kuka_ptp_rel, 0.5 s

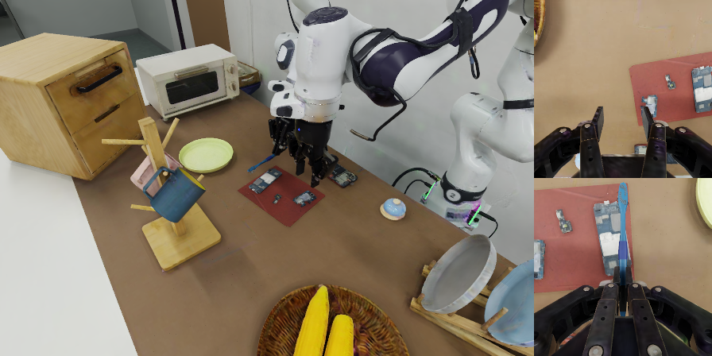R joints 19 -1 23 -138 -30 150 65, 426 -13 81, 42 3 -91, 8 -100 0, 9. L joints -20 -2 -4 -117 -1 114 -18, 512 211 177, 0 1 -100, -1 -100 -1, 50. Camera 898 574 638, -44 -60 -67, -80 59 0

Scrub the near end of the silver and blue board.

R: PTP_REL {A1 3.89, A2 2.38, A3 4.14, A4 4.10, A5 1.46, A6 -5.72, A7 5.47}
R: GRIP(0.0)
L: PTP_REL {A1 -0.55, A2 0.22, A3 -1.77, A4 -0.24, A5 -0.07, A6 0.50, A7 -2.25}
L: GRIP(63.2)
